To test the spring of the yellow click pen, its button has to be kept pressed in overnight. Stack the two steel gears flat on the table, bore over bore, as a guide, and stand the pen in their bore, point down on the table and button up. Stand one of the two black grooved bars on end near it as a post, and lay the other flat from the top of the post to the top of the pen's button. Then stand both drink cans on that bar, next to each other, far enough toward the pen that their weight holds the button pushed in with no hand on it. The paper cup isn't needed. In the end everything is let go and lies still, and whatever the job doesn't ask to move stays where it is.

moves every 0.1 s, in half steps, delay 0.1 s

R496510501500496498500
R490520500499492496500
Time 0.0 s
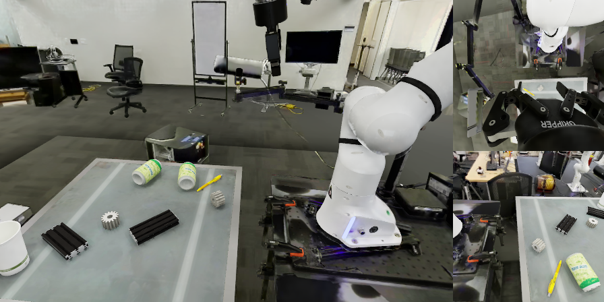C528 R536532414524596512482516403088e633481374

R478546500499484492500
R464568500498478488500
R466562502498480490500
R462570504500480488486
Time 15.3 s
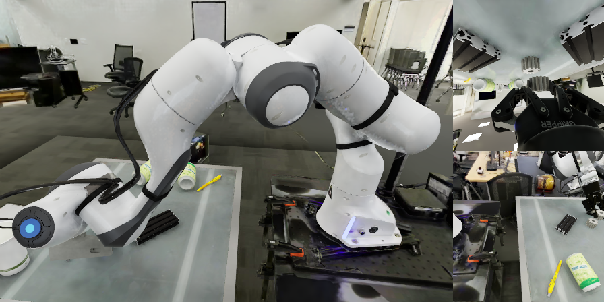C528 R410627392485558580401494486051e517522356

R502494498503498493490
hold
hold
R501502504
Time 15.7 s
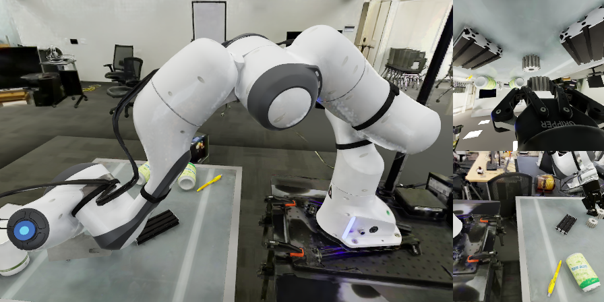C528 R410626391486557581401496485051e518522355

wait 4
R506504501
R513506502
R517514503
R519520503500500498490
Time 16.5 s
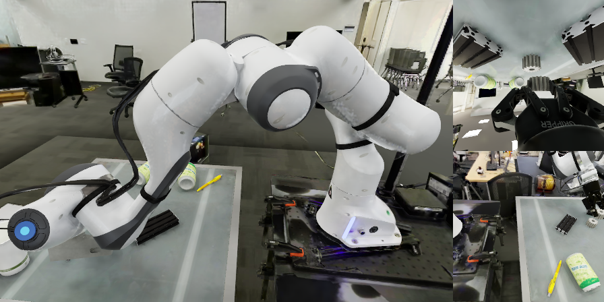C528 R410626392486557581401497485051e518523355

R517520503
R517520503
R516520501500500498490
R514518502
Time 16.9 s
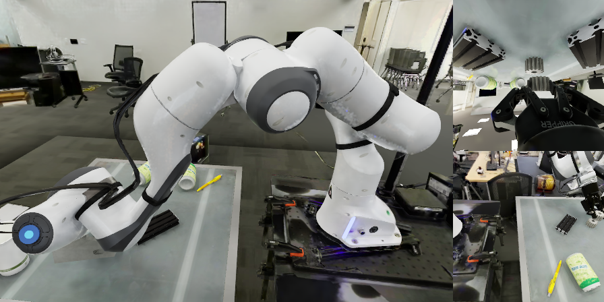C528 R412629393487557581401499485051e517523355

R514518502
R514516502
R512512500
R510508498
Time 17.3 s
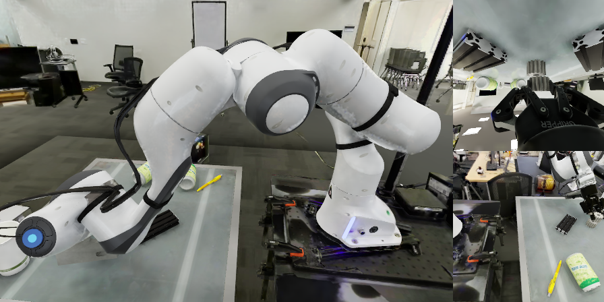C528 R413631393488556582401500485051e517524355

R508506499
R508504499
R508504499
R508504499
R506502497
R504500497
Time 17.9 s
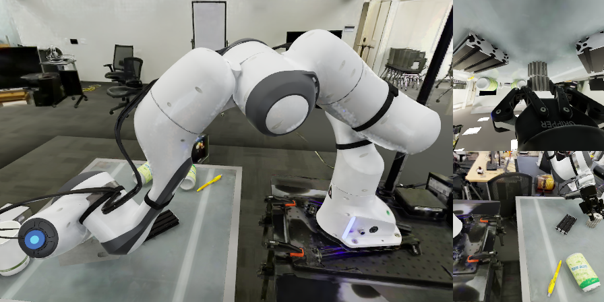C528 R413632393488557581401500485051e517524355

R504496497
R502494498
R502494498
R502496500
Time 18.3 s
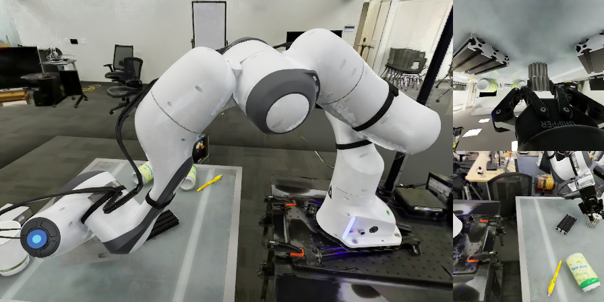C528 R414632393488558581401499486051e517524355

R500496500
hold
hold
hold
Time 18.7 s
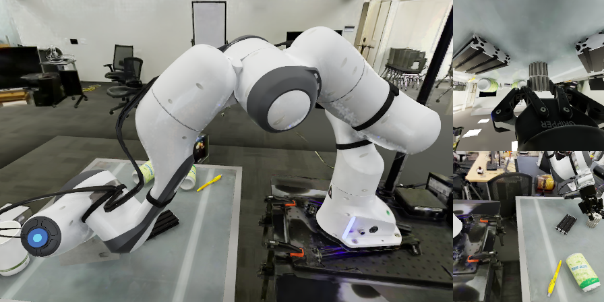C528 R414631393487557581401499485051e517523355

hold
R500502500
R500506502502500498490
R502506502
R502508502
R500508502
R500508502
R498506502
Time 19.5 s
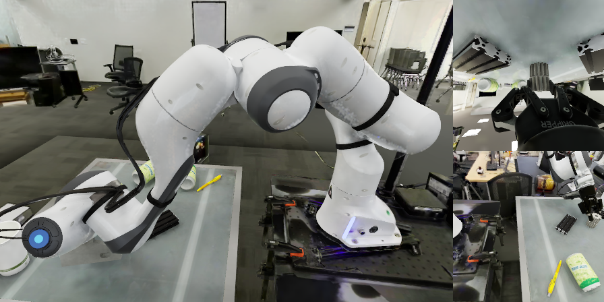C528 R415632393488557581401499485051e517523355

R498506502
R498506502502500498532
R498506502502500498532
R498506502502500498532
R498506502500500498524
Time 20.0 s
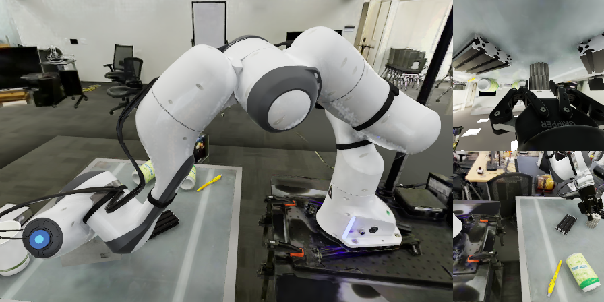C528 R414632393487557581401499485063e517523355

R498506502500500498516
R498506502500500498507
R498506502
R498506502
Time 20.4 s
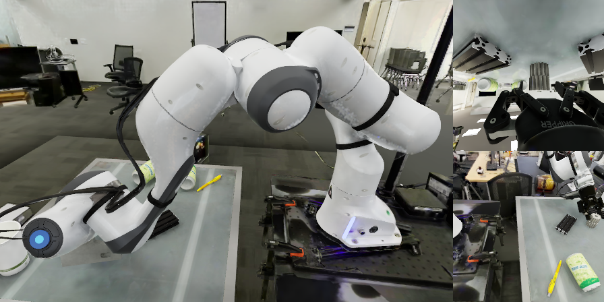C528 R415632393487557581401500485083e517523355

R498506502
R498504500
R496502501
hold
hold
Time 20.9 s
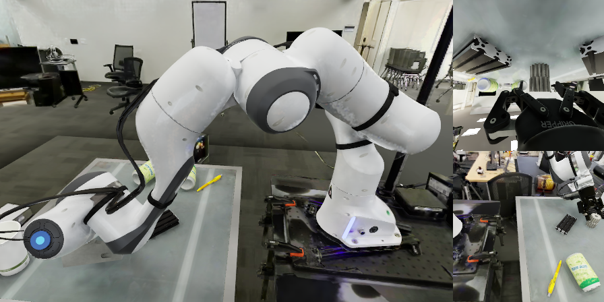C528 R414632393488557581401500485083e517524355

R503498493
R510494488
R514486477
R519478466
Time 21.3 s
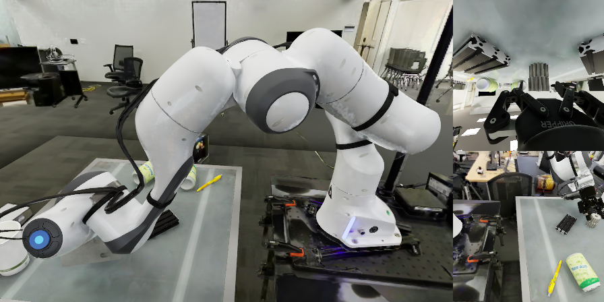C528 R414632393487557581401500485083e517524355

R520468452
R521458444
R522458448
R521462456
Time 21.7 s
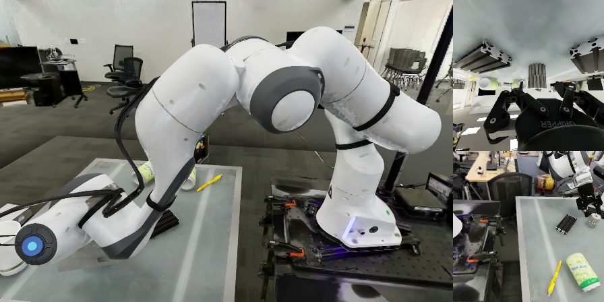C528 R414629387487556581401500484083e518522353

R528456463492506501500
R537448465486510502500
R559438490472518505500
R580432517463524508500
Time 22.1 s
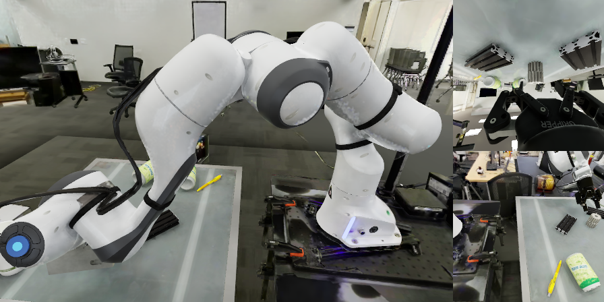C528 R415624382488560579401498487083e521517353

R596440542457526509460
R603450556453526512460
R593468545461520511462
R598478540460522513472
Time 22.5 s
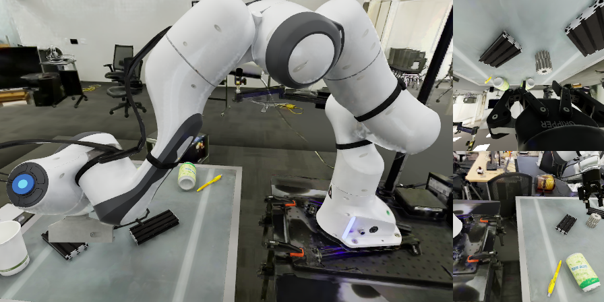C528 R423615391495572569400494500061e526504360

R601484536460522513481
R589488523466520512490
R592484529464522514500
R595484533460524515500
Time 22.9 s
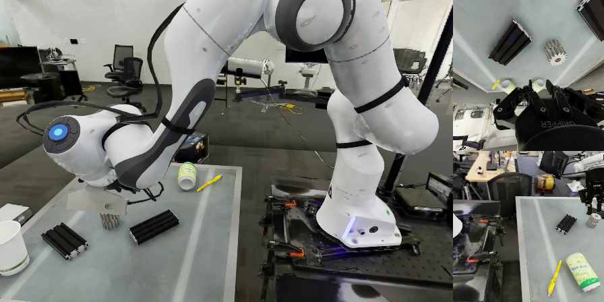C528 R431614398498581559401491509042e531495368

R585486524466520514500
R589484532464520512500
R593484533460520513500
R583486522466516512500
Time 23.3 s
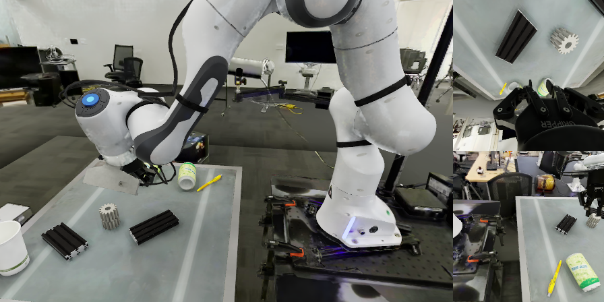C528 R439613405499589546403488521042e537487375

R586486530464518512500
R591486531462520513500
R581488521467516512500
R584488528466518512500
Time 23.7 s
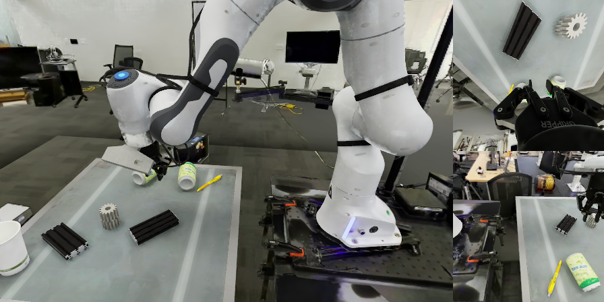C528 R449612414499596529407488534042e545481382

R588488530464520514500
R578490519469518511500
R582492527468518514500
R586494528466520514500
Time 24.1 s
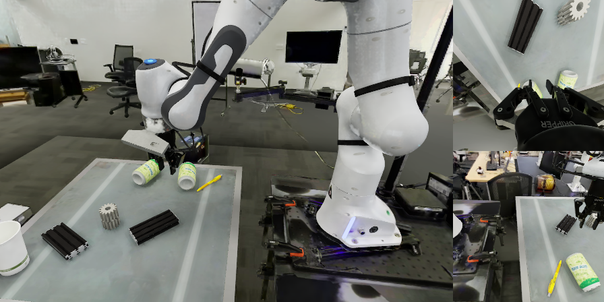C528 R457611420497599515411490544042e551477388

R574496520470518513500
R580500529470520513500
R583506533468522514500
R571506522473518511500
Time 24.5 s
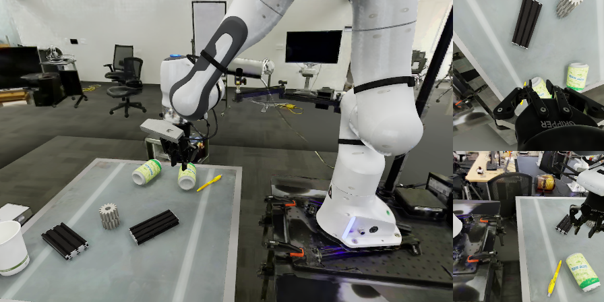C528 R466612427492600498416495554042e555476392

R570518529475518510500
R567532527475518510500
R556530517479516510500
R555544525485512507500
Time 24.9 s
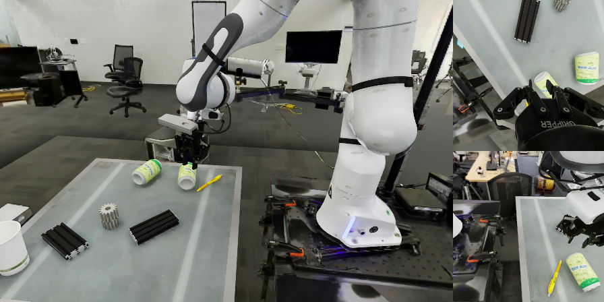C528 R472615432488598487420498560042e557475395

R549554526490510504500
R542554521494508503500
R540554522496508501500
R536548518500506500500
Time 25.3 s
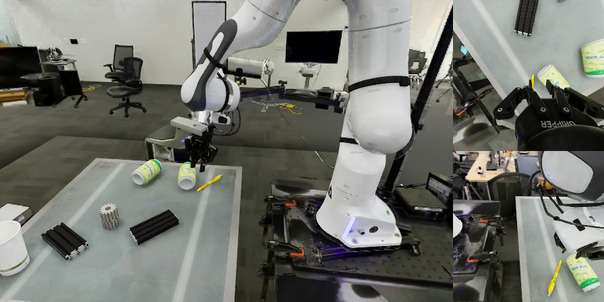C528 R478623437485597481422500562042e554477399

R531540517
R525532514
R522526510
R520520509
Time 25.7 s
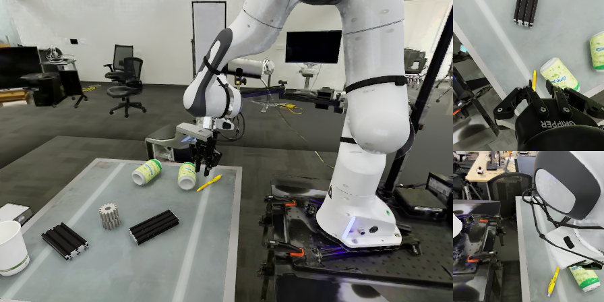C528 R481628440485597481422500562042e551479401

R518518509
R518518509
R518516509
R515514508
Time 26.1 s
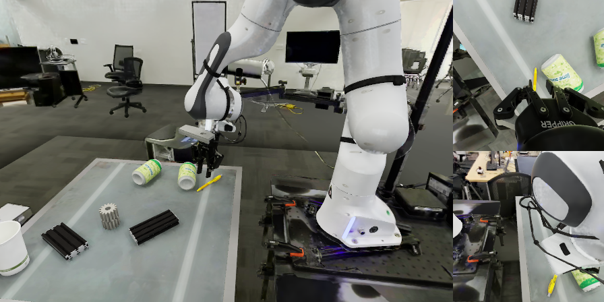C528 R483630441485597481422500562042e550480402

R515514508
R513510506
R511508504
R509504503
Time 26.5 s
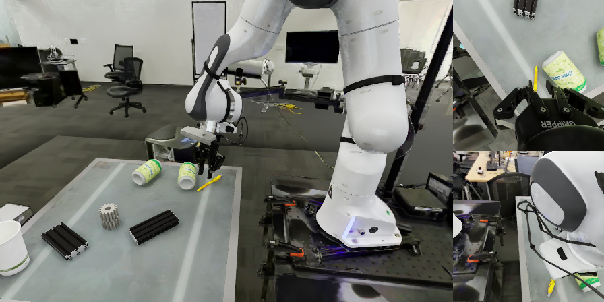C528 R484632442485597481422500562042e550481403

R508502501
R508502501
R508502501500506500500
R510502500
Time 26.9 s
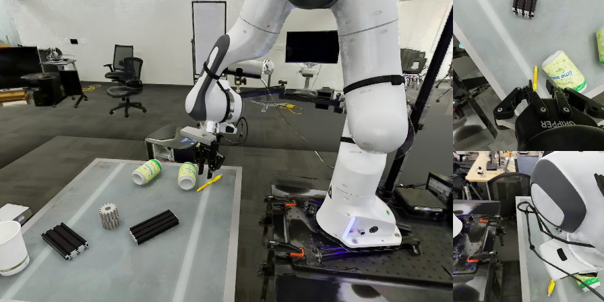C528 R483632442484597481422500563042e549481403

R510502498
R510502498
R508500497
R503498495
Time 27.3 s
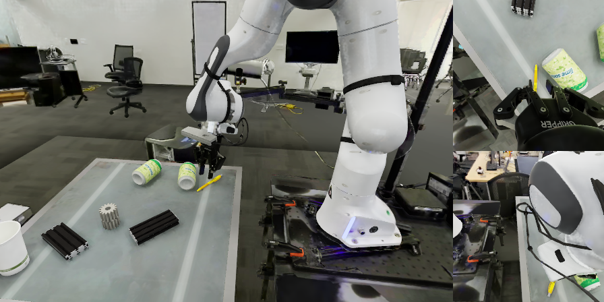C528 R485632442484597481423500564042e549481404

R501498496
R500496498
R500496498
R500496500
R500496500
R500496500
R500496500
R500496500
R500496500
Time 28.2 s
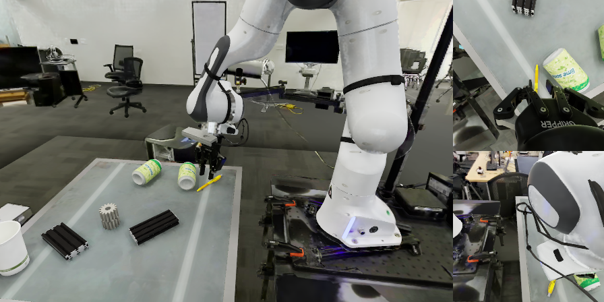C528 R485632442485597481423500564042e549481403

hold
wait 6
R513498514
R525496528
R536496543
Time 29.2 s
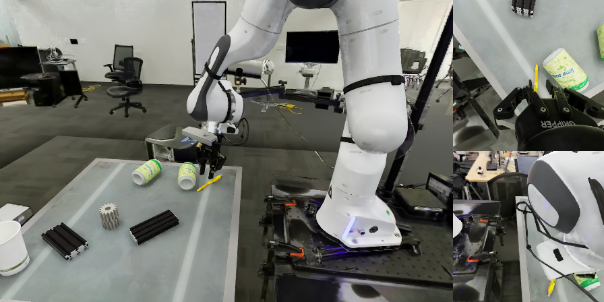C528 R485632443484597482424500565042e550481404

R543494550500500500500
R534508535
R521520517
R508536501498492500500
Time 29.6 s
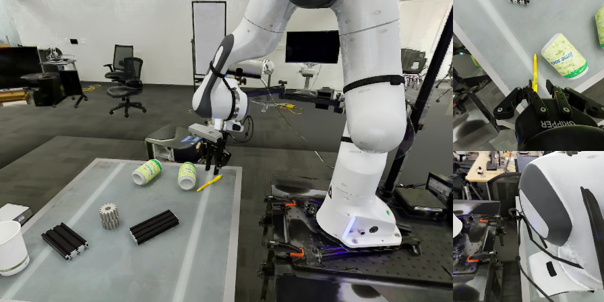C528 R491632449484597483426499567042e551481405

R497548494498492500500
R493554495498494500500
R492556501500494500500
R489548508502494502500
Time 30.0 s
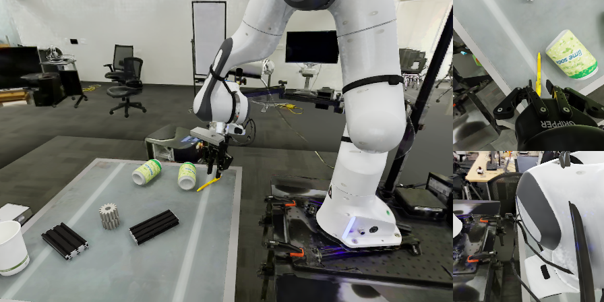C528 R492636447485597481425501567042e549482406

R486540511502494502500
R484532513502494502500
R484524513
R484520513
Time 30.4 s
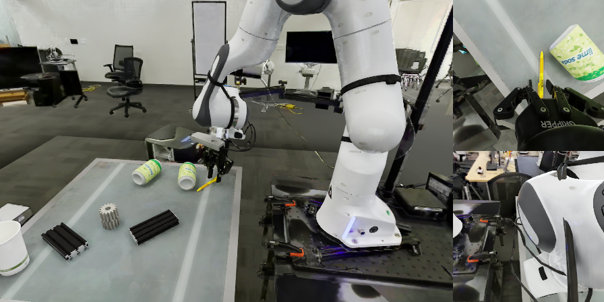C528 R492639447485597482425501566042e547484407

R486518513
R486518513
R486518513
R490518510
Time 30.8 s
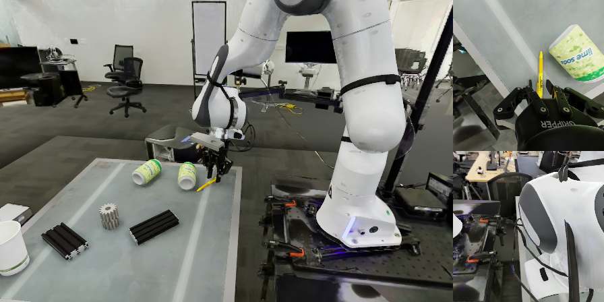C528 R491640447485597482424500565042e546484408

R493514507
R497508505500500502460
R498502502500500502460
R500496500498500500461
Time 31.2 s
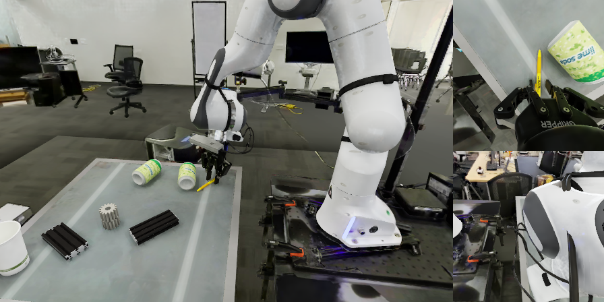C528 R490642449484597482424499565030e545486409

R502498498500500500471
R504498497500500500480
R503498495500500500487
R503498495500500500487
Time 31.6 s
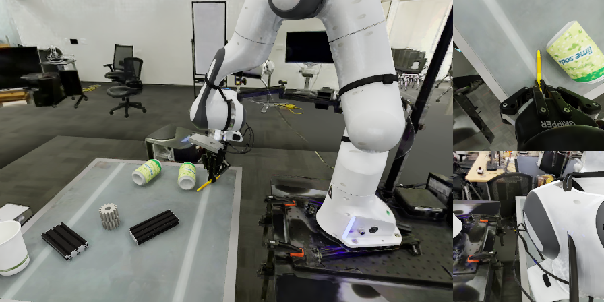C528 R490642449484597482424499565014e545486409

R503498495500500500487
R503498495
R504498497
R504498497
R504498497
R502492489
R499488482
R494470463506496499490
R489454447514494498490
R473428438530486495490
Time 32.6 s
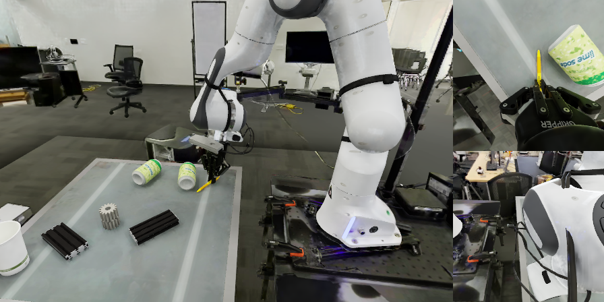C528 R489641446484597483422498563014e546484406

R464408431539482493490
R449398429546480494490
R442394431548480496490
R437402438548480496490
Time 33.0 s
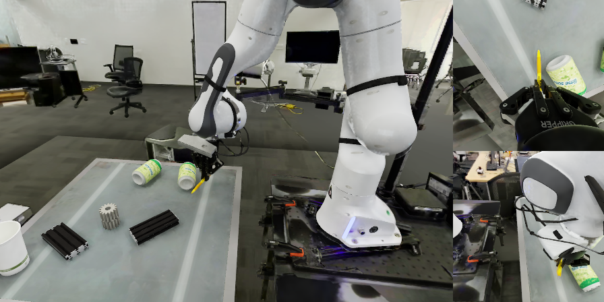C528 R481629436490599503414489550014e549479394

R433410442548482498490
R431422451546484498490
R432432457544484497490
R442444471536490496490
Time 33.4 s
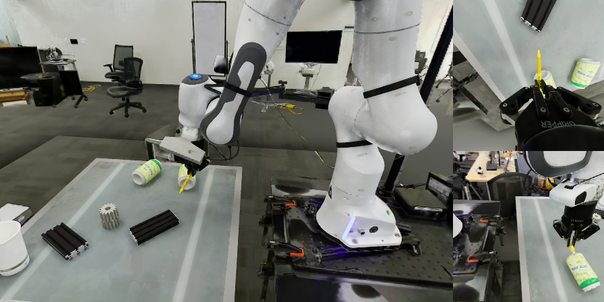C528 R471619426489596525408480535014e554476382

R436444480538490496490
R428444484540488495490
R432450491538490496490
R425450486542488497490
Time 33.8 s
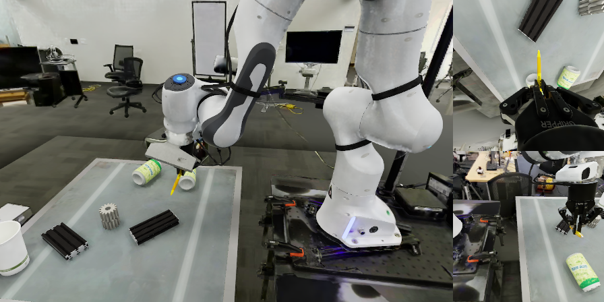C528 R464613419488592537405478524014e554476376

R418450483546488496490
R423454489542488499490
R416452484544488499490
R410450483549486500490
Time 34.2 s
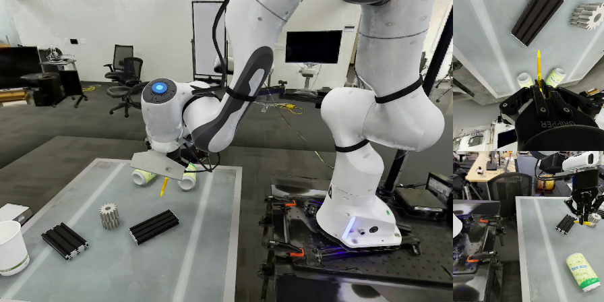C528 R455609414487586550403478512014e552478369

R417452488545488501490
R411450481547486500490
R407450475549484502490
R413452478545486502490
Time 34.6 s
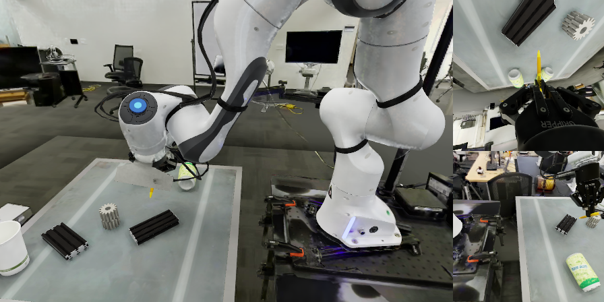C528 R446605409484576563402480500014e548483360

R408452473545486502490
R403450468547484502490
R410452471543486503490
R407452465545482502490
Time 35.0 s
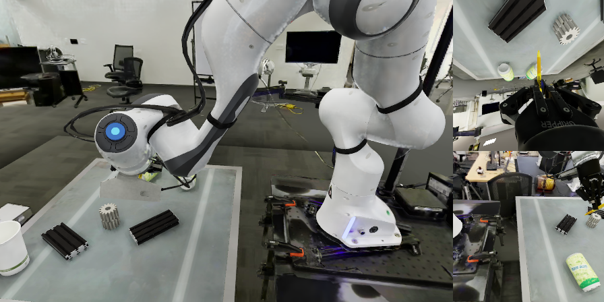C528 R437601403480565573402482488014e545489352

R402452460549480502490
R411454464545482502490
R406458459547482502490
R403460456547480500490
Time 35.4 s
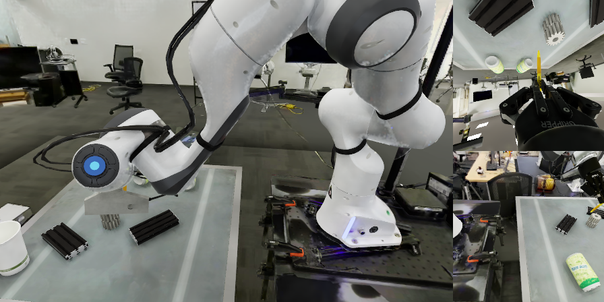C528 R427599398474552581404486477014e541496345

R407462457545480501490
R419478463543482501490
R432492471539482502490
R443500477536484500490
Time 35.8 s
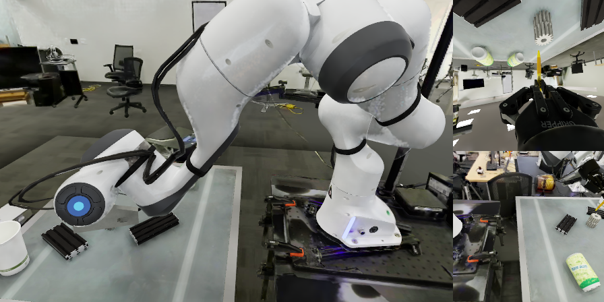C528 R419599393467539586406493468014e538505338

R454496481529488501490
R461492484525490504490
R467488485519492505490
R471486485517492507490
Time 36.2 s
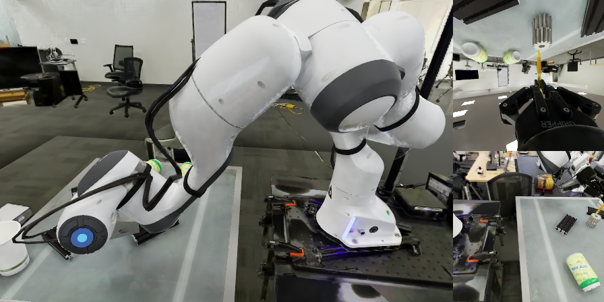C528 R416604393465533588407498463014e535512335

R473486486515494508490
R475484484515494508490
R475486484514494508490
R475486484512494510490
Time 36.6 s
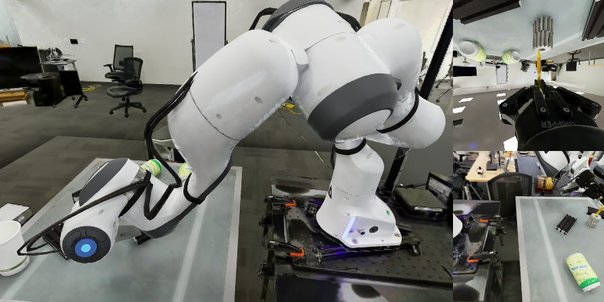C528 R416606393464530588407500462014e534514334

R477482484510496510490
R477482486508496511490
R477482486506496509490
R477484486506496509490
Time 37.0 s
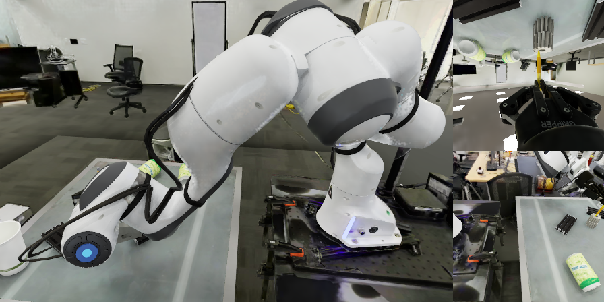C528 R416606393464529589408501462014e534515333

R477482486506496509490
R477482486506496509490
R480484489506496509490
R485486492505498507490
R491490497
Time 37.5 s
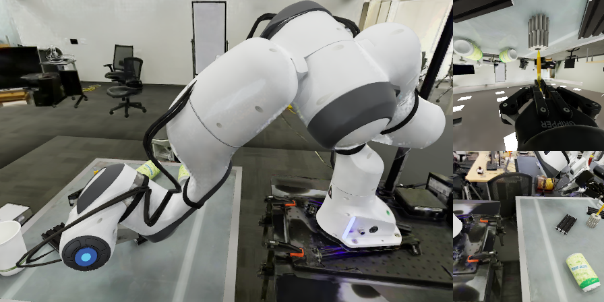C528 R413605391461526588408498460014e534516333

R498494498
hold
hold
hold
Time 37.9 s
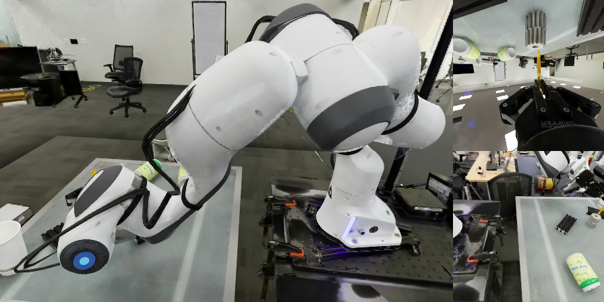C528 R413604391461525589408497460014e534517333

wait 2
R504502497
R506506499502500498490
R506510501
R507514505503500495490
R509518507503500495490
R507516507
R503516506
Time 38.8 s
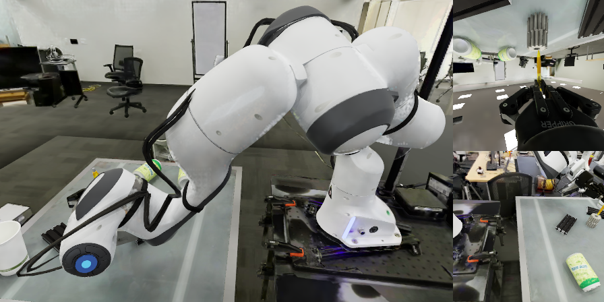C528 R413606391461524589408499460014e534518332

R499518504
R496518501
R496522501
R494524501
